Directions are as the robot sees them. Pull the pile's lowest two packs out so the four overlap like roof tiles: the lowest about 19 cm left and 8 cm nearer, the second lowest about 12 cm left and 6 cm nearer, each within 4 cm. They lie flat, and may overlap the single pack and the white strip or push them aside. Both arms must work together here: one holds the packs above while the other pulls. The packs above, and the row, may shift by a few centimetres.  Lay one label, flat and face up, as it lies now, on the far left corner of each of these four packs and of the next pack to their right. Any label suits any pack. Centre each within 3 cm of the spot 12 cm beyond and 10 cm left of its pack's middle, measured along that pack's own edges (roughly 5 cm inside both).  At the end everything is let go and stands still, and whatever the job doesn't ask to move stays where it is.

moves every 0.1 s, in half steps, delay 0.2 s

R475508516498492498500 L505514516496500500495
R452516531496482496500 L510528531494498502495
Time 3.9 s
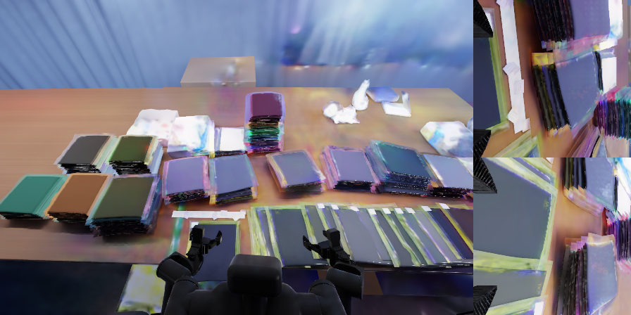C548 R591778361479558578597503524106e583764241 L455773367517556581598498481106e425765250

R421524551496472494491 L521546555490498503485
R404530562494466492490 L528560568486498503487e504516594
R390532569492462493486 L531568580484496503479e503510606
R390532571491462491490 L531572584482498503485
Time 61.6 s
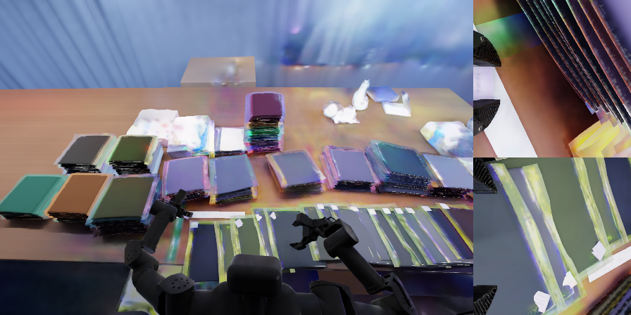C548 R563784360446582517529499596106e628734273 L410816412519590539590500456042e397731312

L496508492
L496508492
L496508492
L496508492
L496508492
L496508492
L496508492
L496508492
L496508492
L498484500498502500490
L502462506498504500490
L539438490500522500490
L576424471504538500490
L603446452502548500490
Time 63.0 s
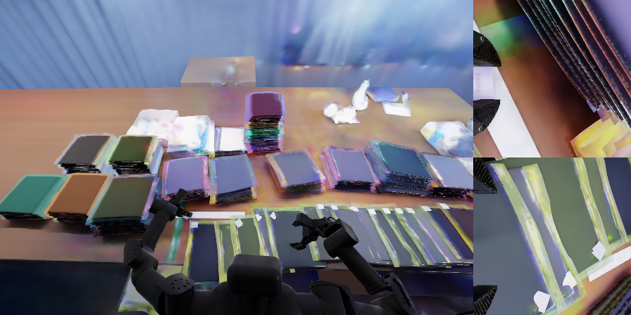C548 R563784360446582517529499596106e628734273 L411813411520591537588500453042e396729312

L617466445502550500490
L627482444502550500490
L627490446500550500490
L629494446500550500490
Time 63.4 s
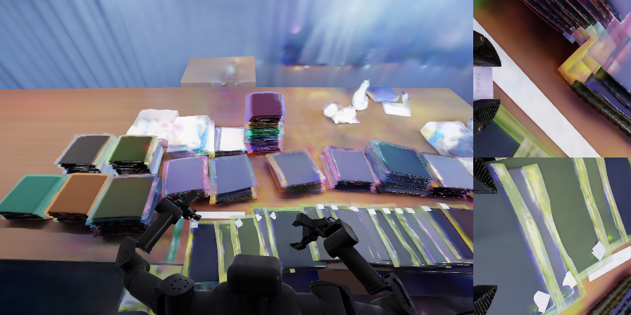C548 R563784360446582517529499596106e628734273 L431804401530591529568501427042e391725309

L633494448502550498490
L629496448500550498490
L627498446500552500490
L594512462502536500490e529522520
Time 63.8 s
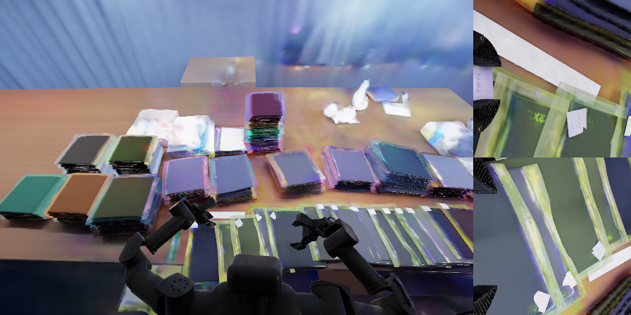C548 R563784360446582517529499596106e628734273 L457804390538591516539500408042e393726311

L561526476502520498490e525528509
L525532488500506498490
L510528497
L500514504
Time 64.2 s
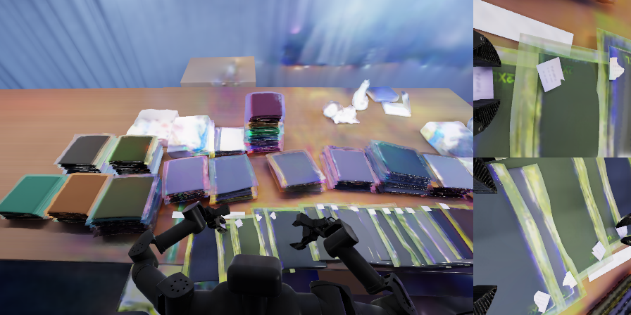C548 R563784360446582517529499596106e628734273 L473808382541591508518501402042e398729315

L502502504
L502496506
L502496506
L502496504
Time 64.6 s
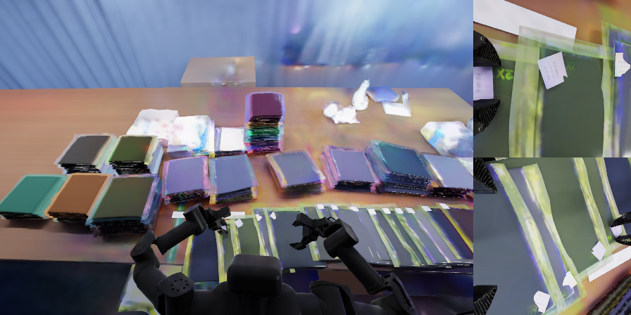C548 R563784360446582517529499596106e628734273 L473811382541591508518500402042e399731315

L502496504
L502496504
L502496504
L502496504
L502496502
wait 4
L500500500500500500515
L500500500500500500515
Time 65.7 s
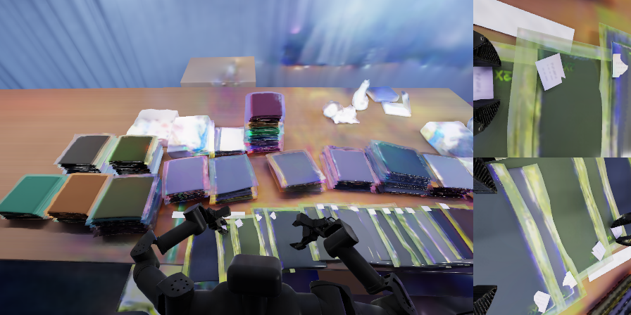C548 R563784360446582517529499596106e628734273 L474811382541591508518501402042e399731315

L500500500500500500512
L500500500500500500505
hold
hold
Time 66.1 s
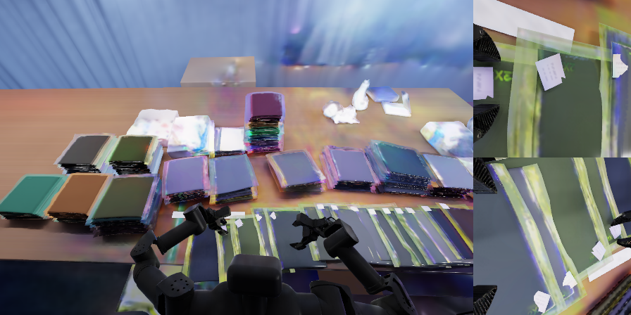C548 R563784360446582517529499596106e628734273 L474811382541591508518501402054e399731315

hold
L498478500500498500500
L496456498500494498500
L469432490502480496519
L443422478504466494519
L424420467503460492535
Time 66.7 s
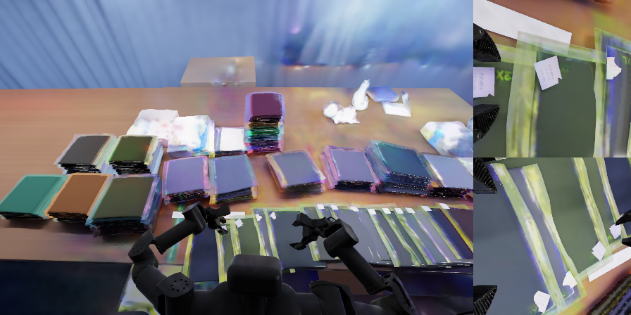C548 R563784360446582517529499596106e628734273 L473805382542590510522500403057e397729313

L422426463503460492526
L432442470504468494528
L450458477504478496517
L473480488502488498509
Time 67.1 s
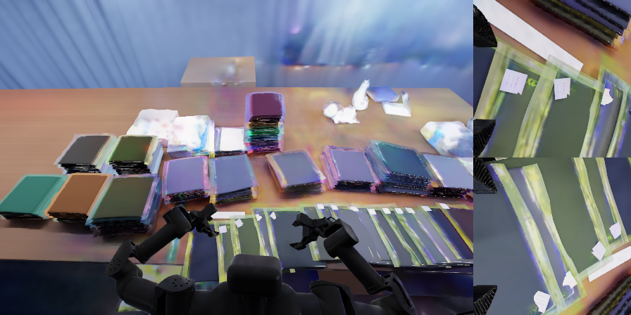C548 R563784360446582517529499596106e628734273 L458789376542588524548501412092e386723300

L490494497
hold
hold
hold
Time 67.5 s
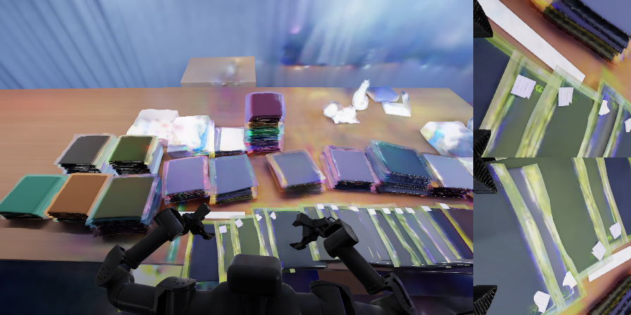C548 R563784360446582517529499596106e628734273 L453785374541587528555501416105e382719294

hold
hold
hold
hold
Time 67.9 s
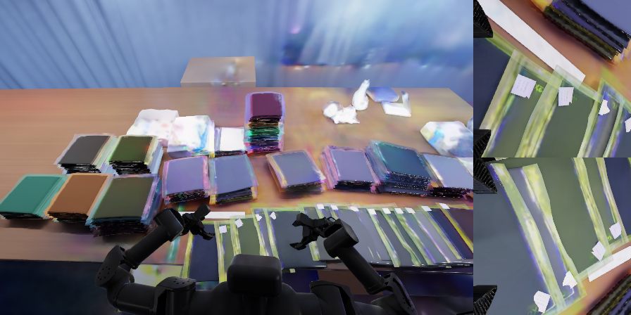C548 R563784360446582517529499596106e628734273 L453785374541587528555501416105e382719294

hold
hold
hold
hold
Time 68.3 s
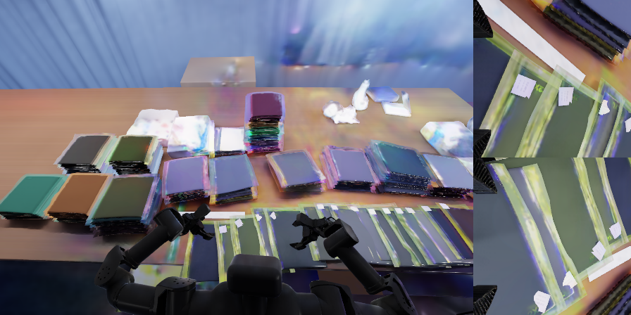C548 R563784360446582517529499596106e628734273 L453785374541587528555501416105e382719294

hold
hold
hold
hold
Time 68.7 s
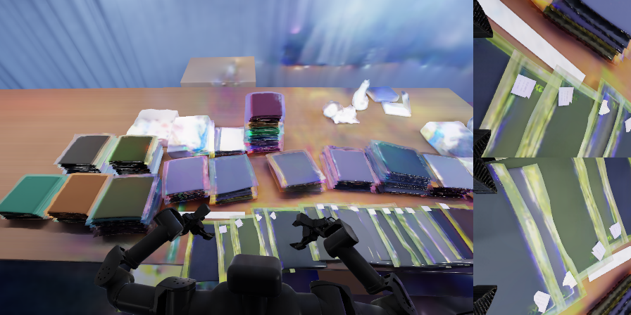C548 R563784360446582517529499596106e628734273 L453785374541587528555501416105e382719294

done
